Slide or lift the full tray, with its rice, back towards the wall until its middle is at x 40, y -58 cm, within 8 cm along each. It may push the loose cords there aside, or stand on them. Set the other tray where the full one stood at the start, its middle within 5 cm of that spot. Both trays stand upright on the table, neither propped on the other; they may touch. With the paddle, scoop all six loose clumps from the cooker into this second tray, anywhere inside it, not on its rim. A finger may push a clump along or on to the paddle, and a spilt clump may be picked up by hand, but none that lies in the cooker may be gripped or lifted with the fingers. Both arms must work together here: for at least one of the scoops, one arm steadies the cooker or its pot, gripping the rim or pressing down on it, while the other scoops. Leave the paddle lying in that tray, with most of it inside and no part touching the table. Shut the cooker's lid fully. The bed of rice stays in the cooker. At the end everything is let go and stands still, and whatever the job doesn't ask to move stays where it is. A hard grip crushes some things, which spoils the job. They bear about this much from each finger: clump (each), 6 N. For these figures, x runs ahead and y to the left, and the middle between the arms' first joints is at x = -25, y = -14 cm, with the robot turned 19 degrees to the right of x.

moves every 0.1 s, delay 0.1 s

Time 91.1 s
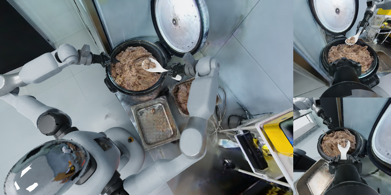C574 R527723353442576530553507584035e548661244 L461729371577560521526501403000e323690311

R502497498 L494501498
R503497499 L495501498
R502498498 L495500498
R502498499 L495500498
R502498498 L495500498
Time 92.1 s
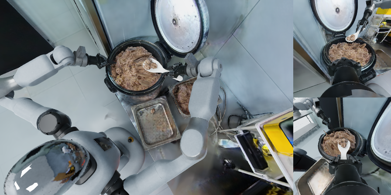C574 R528722352442576530553507584035e548661243 L455730369577560521526501403000e320687305

R502499499 L497500499
R502499499 L496501498
R502499498 L496500498
R502499498 L496500499
R501499499 L497500499
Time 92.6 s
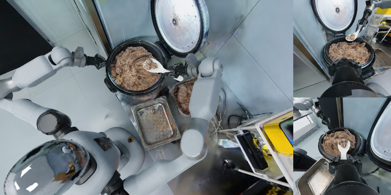C574 R529722352442575530553507584035e548661243 L453730368577560521526501403000e319688303

hold
hold
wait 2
R498498486500501500490
R497498471500503500490
R497497462500503501490
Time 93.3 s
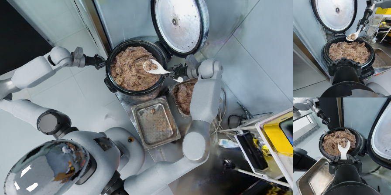C574 R529721346443576532555507583035e551659237 L452730368577560521526501403000e319687302

R493498461500503501490
R493499475
R493499474500501500490
R494499468500503500490e506487464
R496498466e505486463
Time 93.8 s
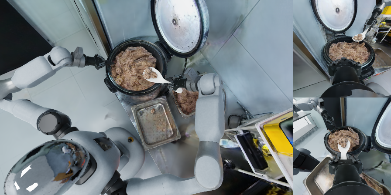C574 R527720331444575535560507580035e558655217 L452730368577560521526501403000e319687302

R495500466499502499490
R493501465499503499490
R493499462499504500490
R495499476
R495500476500501500490
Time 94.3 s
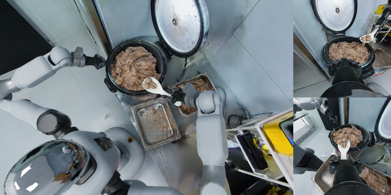C574 R526720316446576537564508577035e560651199 L452730368577560521526501403000e319687302

R495500469500503499490
R495500463500504500490e495492458
R495500477e494490476
R496501476499502499490
R496500469499503499490
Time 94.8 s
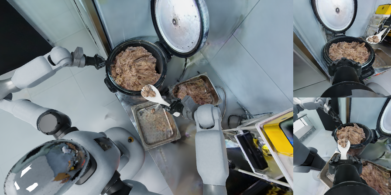C574 R524720303448576539567508574035e559649184 L452730368577560521526501403000e319687302

R494499463500503499490
R496500477
R495500477500502500490e491496475
R495502469500503500490e488498466
R495502466500503499490
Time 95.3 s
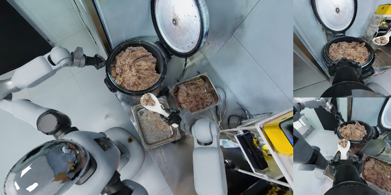C574 R522720288451577541570508571035e556650169 L452730368577560521526501403000e319687302

R495513470499503499490
R494522474498503499490
R495518483e493500486
R496521493499500499490e496491499
R499531497498500497490
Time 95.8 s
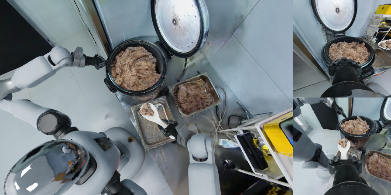C574 R520727277454578542574508567035e552653157 L452730368577560521526501403000e319687302

R497536496497500498490
R496536497497500498490
R497537499497500498490e505491519
R496538499496499498490e505489523
R498525498497499499490
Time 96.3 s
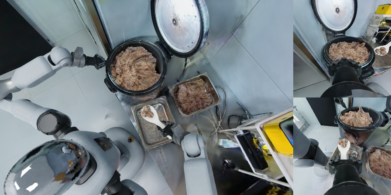C574 R520744277458582539574507567035e554651163 L452730368577560521526501403000e319687302

R497525498498500499490
R499532501497500498490
R496538498496499498490e508497528
R498524499e504496518
R498524499497500498490
